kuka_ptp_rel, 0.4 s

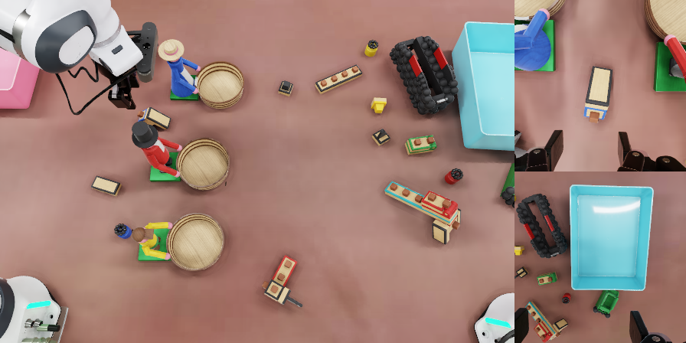R joints 3 5 -5 -83 -1 83 1, 548 -546 481, -9 -2 -100, -3 -100 2, 88. L joints -5 12 -19 -131 7 141 60, 479 324 125, -2 1 -100, -100 -2 2, 52. Camera -4 -1 896, 36 3 -93, 3 -100 -2

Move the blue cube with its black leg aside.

L: PTP_REL {A1 -0.49, A2 1.72, A3 -0.24, A4 -0.08, A5 1.40, A6 1.49, A7 1.43}
L: GRIP(51.3)
